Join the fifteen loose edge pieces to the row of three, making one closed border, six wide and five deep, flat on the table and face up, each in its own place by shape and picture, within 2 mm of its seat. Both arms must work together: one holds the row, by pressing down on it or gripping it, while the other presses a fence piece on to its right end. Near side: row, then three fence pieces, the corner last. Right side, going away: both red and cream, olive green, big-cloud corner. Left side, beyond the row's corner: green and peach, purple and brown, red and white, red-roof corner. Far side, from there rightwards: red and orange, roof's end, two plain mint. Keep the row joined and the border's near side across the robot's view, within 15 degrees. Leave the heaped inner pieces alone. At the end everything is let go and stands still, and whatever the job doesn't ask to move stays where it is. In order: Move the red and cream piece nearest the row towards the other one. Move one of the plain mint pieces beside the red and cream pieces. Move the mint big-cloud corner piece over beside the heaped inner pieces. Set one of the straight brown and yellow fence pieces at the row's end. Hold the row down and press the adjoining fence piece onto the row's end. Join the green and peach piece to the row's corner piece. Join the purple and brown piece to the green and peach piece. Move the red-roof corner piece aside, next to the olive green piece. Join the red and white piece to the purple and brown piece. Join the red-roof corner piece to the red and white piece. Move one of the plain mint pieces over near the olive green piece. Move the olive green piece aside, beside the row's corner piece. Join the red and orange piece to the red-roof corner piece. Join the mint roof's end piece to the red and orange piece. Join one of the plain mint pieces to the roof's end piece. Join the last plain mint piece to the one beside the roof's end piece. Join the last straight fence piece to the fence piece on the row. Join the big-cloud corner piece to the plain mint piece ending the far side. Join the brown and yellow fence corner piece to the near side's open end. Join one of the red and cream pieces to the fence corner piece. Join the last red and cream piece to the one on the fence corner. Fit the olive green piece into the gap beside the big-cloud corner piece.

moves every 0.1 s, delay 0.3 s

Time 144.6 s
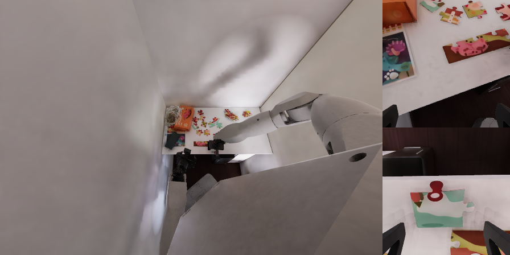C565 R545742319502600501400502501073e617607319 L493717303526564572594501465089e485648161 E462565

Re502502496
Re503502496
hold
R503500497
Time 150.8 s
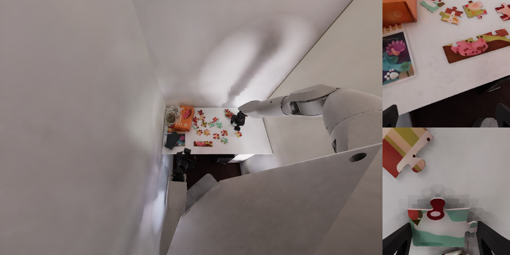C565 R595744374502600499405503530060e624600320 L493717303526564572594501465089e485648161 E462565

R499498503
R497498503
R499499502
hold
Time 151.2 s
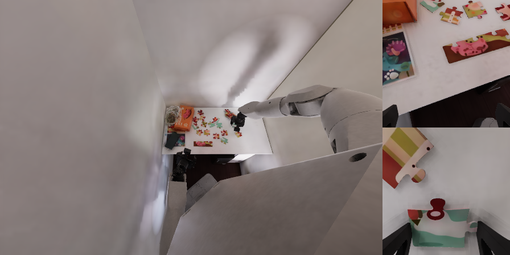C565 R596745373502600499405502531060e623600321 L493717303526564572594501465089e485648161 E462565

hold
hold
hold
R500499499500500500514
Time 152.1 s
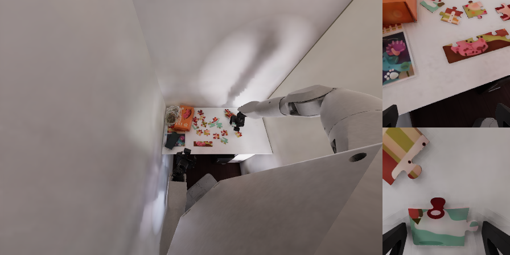C565 R595745373502600499405502531069e623600321 L493717303526564572594501465089e485648161 E462565

R470481495501512501500
R480489497501524501500
R493497497500538501500
R503500499500543499500
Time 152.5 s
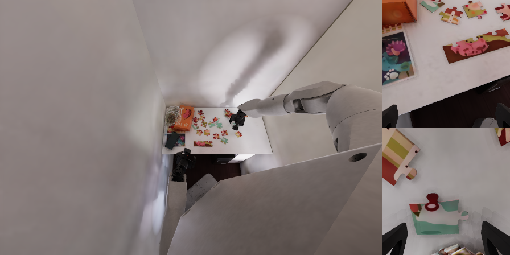C565 R590738372503600499410503543069e626597321 L493717303526564572594501465089e485648161 E462565

R509502494499542498500
R493500490499529498500
R476497487500516499500
R462495486500512501500
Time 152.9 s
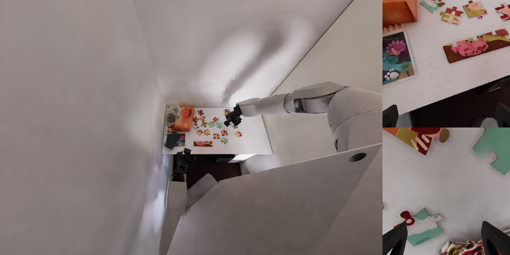C565 R586737373501600499450501586069e626597320 L493717303526564572594501465089e485648161 E462565

R469496492500507502500
R473498492499507501500
R470497491499511500500
R463496490500512501500
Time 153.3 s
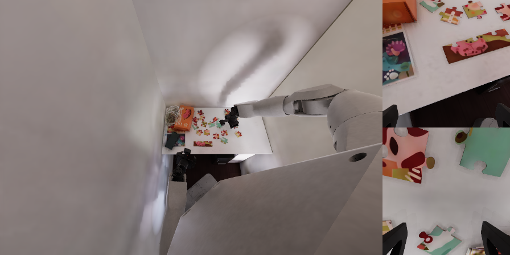C565 R575736369501600499468501595069e626599319 L493717303526564572594501465089e485648161 E462565

R472498492500507501500
R472500489499507501500e490505502
R470499489500511500500
R464498490500512500500
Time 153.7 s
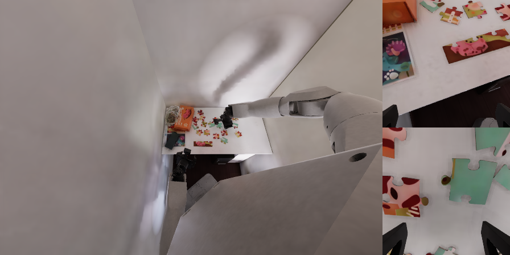C565 R564734367501600499481501598069e622602319 L493717303526564572594501465089e485648161 E462565

R471497495500507501500
R470499491500507502500
R469500488500511500500
R465500487499512500500
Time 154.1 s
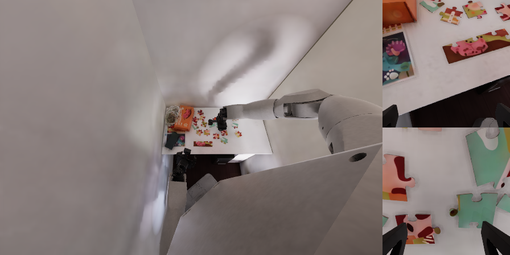C565 R553735364501600499496501600069e618606319 L493717303526564572594501465089e485648161 E462565

R474501489499507501500
R472501487499507501500
R470501487499511500500e485511497
R465500488500512500500e481513497
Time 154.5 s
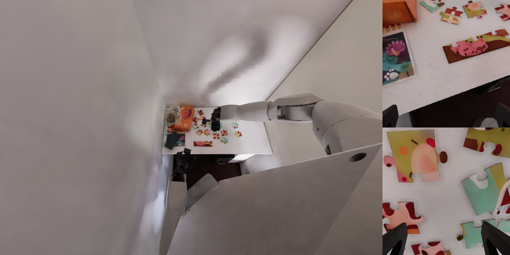C565 R541734361500600499510501600069e613611318 L493717303526564572594501465089e485648161 E462565

R474499491500507501500
R471499491499508501500
R470501491499512500500
R472503491500512500500
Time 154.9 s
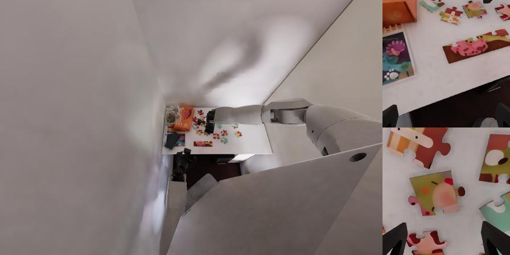C565 R531735357501600499524501597069e607616316 L493717303526564572594501465089e485648161 E462565

R480504486498506501500
R491502492499503500500
R495501501500504500500
R497502505501505500500
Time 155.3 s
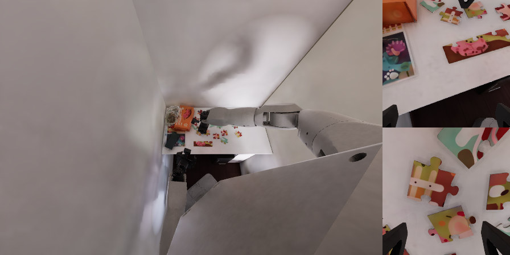C565 R520736353500600498538502593069e602620314 L493717303526564572594501465089e485648161 E462565

R495502503500506500500e493497506
R492503498500505500500e492496507
R492502499500504500500
R490499506501505501500
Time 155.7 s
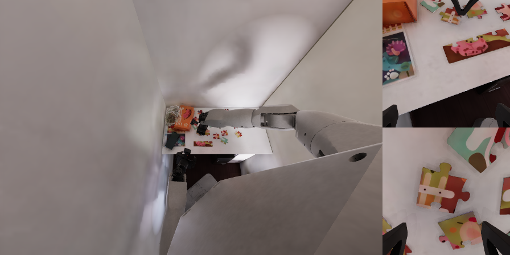C565 R520737355501600499545501589069e599621314 L493717303526564572594501465089e485648161 E462565

R493502502500505501500
R496503500500505500500e494495507
R499504498499504500500e495493509
R501502503500503500500
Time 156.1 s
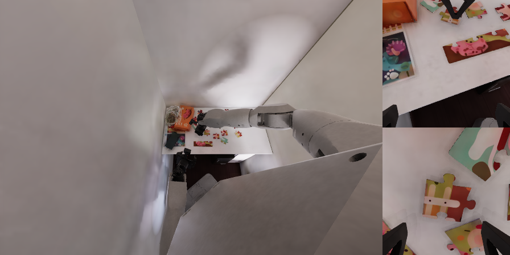C565 R517738355500600499550501587069e596621315 L493717303526564572594501465089e485648161 E462565

R498499511502505501500
R499500508501505500500
R500503502500504500500e495493509
R498504499499503500500e494491511
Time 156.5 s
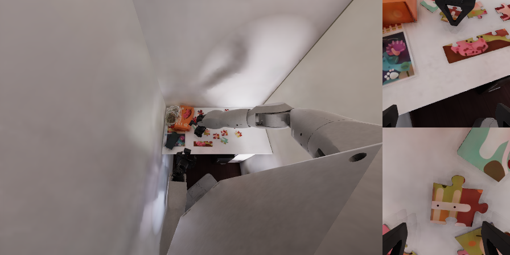C565 R517740355500600499555501583069e594621316 L493717303526564572594501465089e485648161 E462565

R499501505500503500500
R496497513502505501500
R496499508501505501500
Re497495506
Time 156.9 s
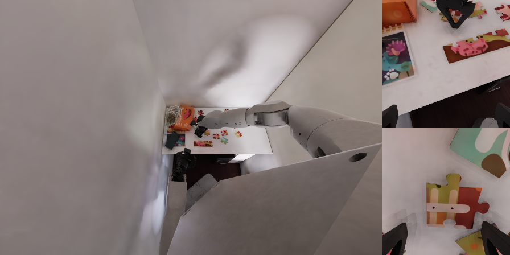C565 R517743353501600497559502581069e593620318 L493717303526564572594501465089e485648161 E462565

Re498494507
R500498501
R497495505
R497496504
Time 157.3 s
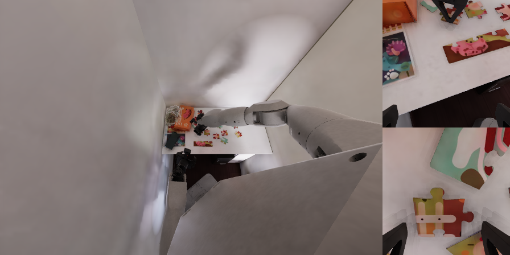C565 R517744354501600497563502578069e592620319 L493717303526564572594501465089e485648161 E462565

hold
hold
hold
R501502500
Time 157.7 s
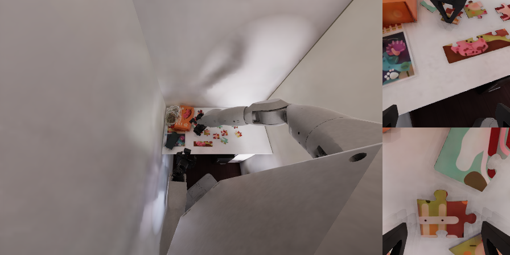C565 R516743356499600498563502578069e591619319 L493717303526564572594501465089e485648161 E462565

R500505502
R499506503
R498504502e492494507
R496501499e495493507
R496496503
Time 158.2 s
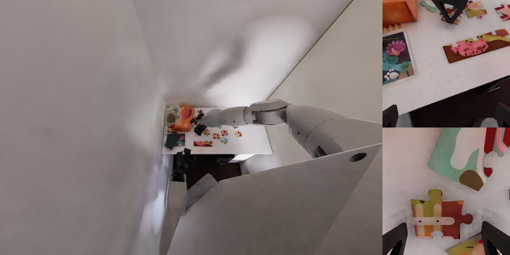C565 R518745357500600498563501577069e591619320 L493717303526564572594501465089e485648161 E462565

R498497501
R500499499
R500500499
R500501499
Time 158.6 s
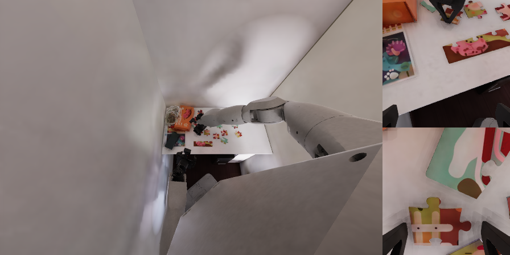C565 R516744358500600499563501578068e589618321 L493717303526564572594501465089e485648161 E462565

R501502499
R500502500
hold
hold
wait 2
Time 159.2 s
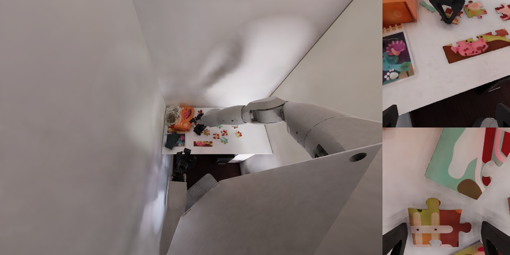C565 R516745358500600499563501577068e588618321 L493717303526564572594501465089e485648161 E462565

R500500500
R500501499
hold
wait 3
R500500500500500500495
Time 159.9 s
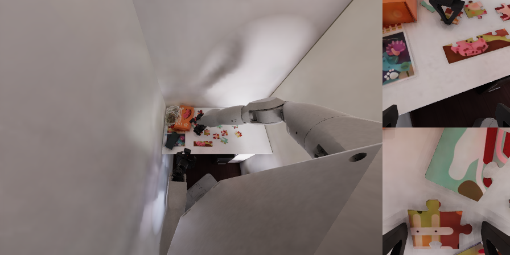C565 R516745358499600499563501577068e588619321 L493717303526564572594501465089e485648161 E462565

R500500500500500500495
R500500500500500500492
R500500500500500500492
R500500500500500500492
R501499500500500500492
R501499500500500500492
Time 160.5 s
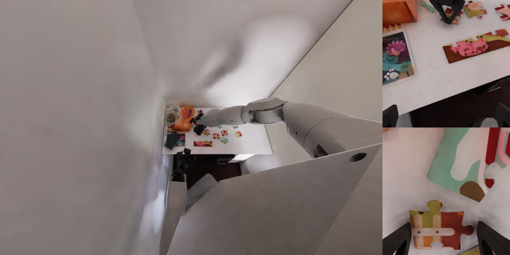C565 R516746358499600498563502577057e588619321 L493717303526564572594501465089e485648161 E462565

R501500500500500500495
R502494500500500500495 L504503506500501500460
R505487502500500500506 L507506512500502500460
R511478495500494500500 L509506516501503500460
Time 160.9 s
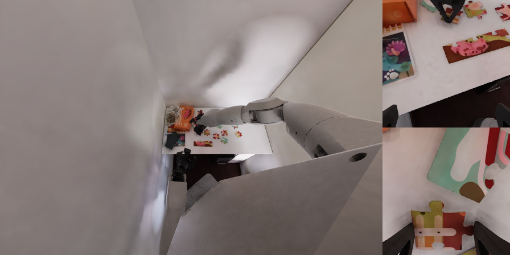C565 R516746358499600498563502577055e589618321 L493717303526564572594501465089e485648162 E462565

R521473492501490499500e530471517 L509503518501503500460
R519477494500491499500e523472517 L505502513500502500463
R520482495501492500500 L504502511500502500481
R520484494502491502500 L505504511
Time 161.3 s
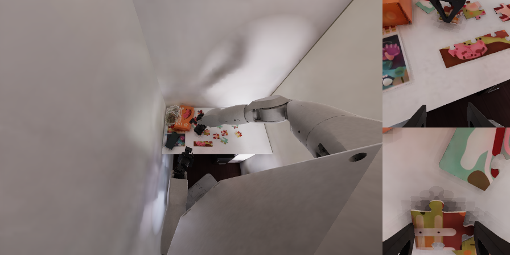C565 R519741353500600498556502583055e594614323 L496720308529564571593500462020e485649166 E462565

R520488484500491502500 L506505511500502500500
R527494481499491500500e521482504 L507503512501503500500
R531497479500490499500e522483502 L507503512501503500500
R527495484500491500500 L504504511
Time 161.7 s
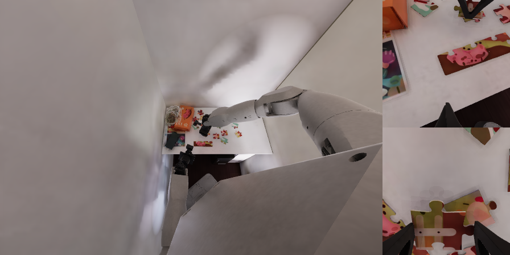C565 R527735349499600499545501589055e604607326 L498722311530564570592500460000e485649171 E462565

R523495486500491501500 L505504512500502500500
R525497484500489500500 L508504513500503500500
R520498487500491500500 L506502511
R509499494500495500500e511500493 L505502512501502500500
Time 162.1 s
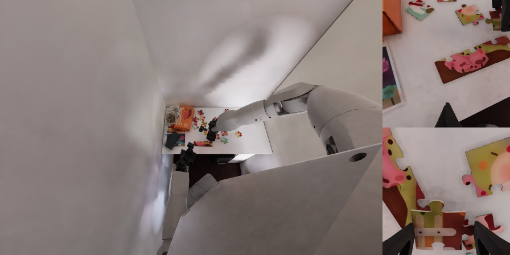C565 R539736339500600498532502595055e611602326 L500724315532564570591500458000e485650176 E462565

R501500499501497501500e507505492 L507505513501503500500
R500503498500497501500 L507508513500504500500
R506507490498496499500 L507505515500504500500
R503505494499496499500 L506505515501503501500
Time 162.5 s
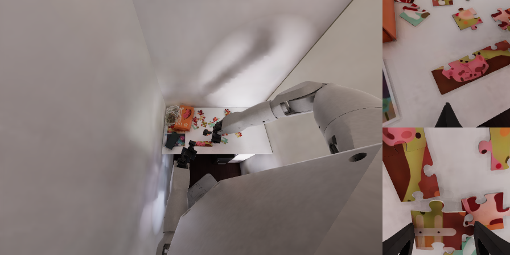C565 R544736338499600501523500597055e616600325 L502727319535564569589500455000e485650182 E462565

R499503498500497501500 L506505514501503501500
R499503499501497501500e502505494 L508506512500503500500
R501503498500497500500e503505493 L507506512500503500500
R503504494499497500500 L505506512500503500500
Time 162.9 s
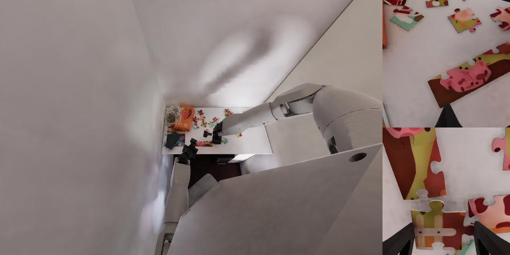C565 R546739334500600498518502598055e616602324 L505730324538564567587501450000e484650189 E462565

R503504494499497499500 L505506511500503500500
R500502498500497500500 L504506510500503500500
R497501500500497500500 L505506509500504500500
R497501499500497500500 L504506508501504500500e492496516
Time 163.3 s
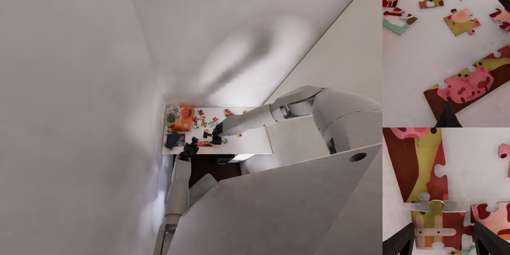C565 R547740333500600499513501599055e616603323 L507733328540564566585501447000e484649195 E462565

R498501499500497500500 L503505507501503500500e492496514
R497499501e502503496 L499503505
R496498503e502503495 L497503504500501501500
R499500500500499500500 L500504503500502500500
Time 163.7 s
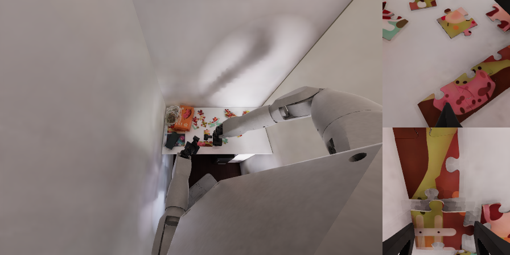C565 R548742331501600498508502600055e616604322 L510736330545563563582501442000e483648201 E462565

R502502497 L501504503
R501502497500498500500 L502503504500502500500
R499501499500497500500 L503504503500503500500
L502502502e492497508
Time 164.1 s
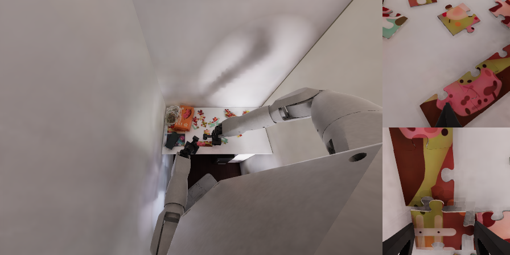C565 R546742332500600499506501600055e616605322 L508739331545564563581501441000e482647204 E462565

R498499501 Le493498504
R497497503 L498498502
R497497503 L495500501
R497497503 L498500500
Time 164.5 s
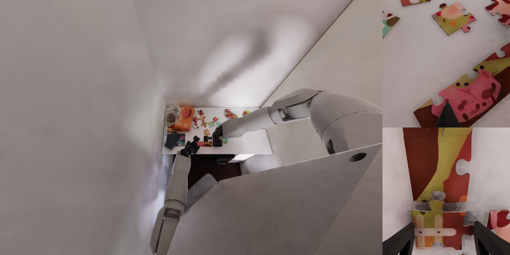C565 R548744330501600498504502600055e615605321 L512739332547563561579500439000e481647207 E462565

R497497503
R498498502
R499498501
hold
hold
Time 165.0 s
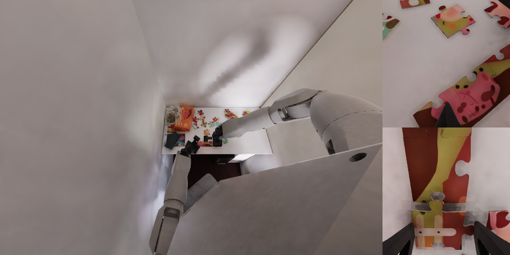C565 R547743331501600498504502600055e615605322 L511739332547564561579500439000e481647207 E462565

hold
L499500499
L499502498
L498503497
L498504496
L499503497
L500503497
L500503497
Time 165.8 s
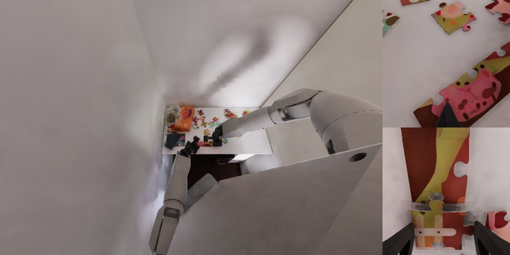C565 R547743331501600498504502600055e615605322 L510741331547564561579500439000e481647207 E462565

L500503497e494499500
L500503497e493499500
L498503497
L497502498
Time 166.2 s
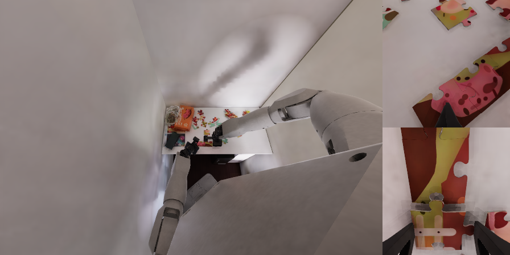C565 R547743331501600498504502600055e615605322 L510742330546564562580501439000e480647207 E462565

L498502498
L499503497
L499504496
L499505495
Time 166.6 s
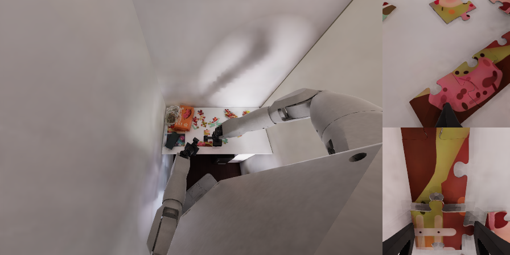C565 R547743331501600498504502600055e615605322 L509743329547563561579501439000e479647207 E462565

L498505495
L498506495
L498507494
L500500500500500500500
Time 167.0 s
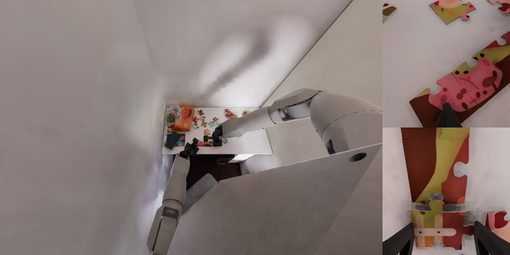C565 R547743331501600498504502600055e615605322 L509743329548562562579501439000e479647207 E462565

L500500500
hold
L500502498
R498501500 L500502498
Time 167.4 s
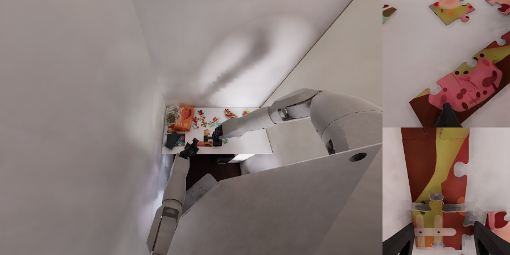C565 R547743331501600498504502600055e615605322 L509743329548562563579501438000e479647207 E462565

R497503500 L500501498
R498502499
R499501498
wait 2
R500500499
R500501499
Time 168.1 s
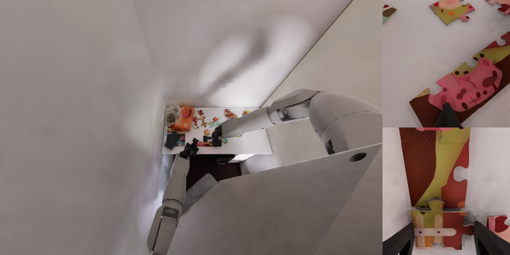C565 R546744331501600498504502600055e615606321 L509743329548562563579501438000e479647207 E462565

hold
hold
hold
hold
R501499499
R502499498
R502500499
R501500499
hold
R501499498
R502499499
hold
hold
hold
R500500499
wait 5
R500501500
R500502500
hold
hold
hold
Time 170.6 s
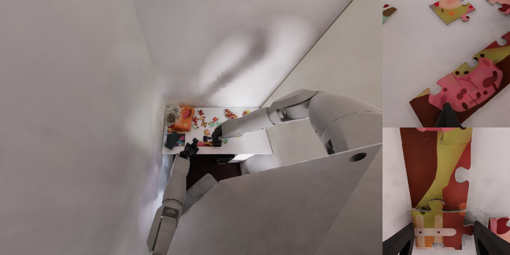C565 R547745331501600498504502600055e614606321 L509743329548562562579501439000e479647207 E462565

hold
R500499500500500500514
R500498500500500500506
hold
hold
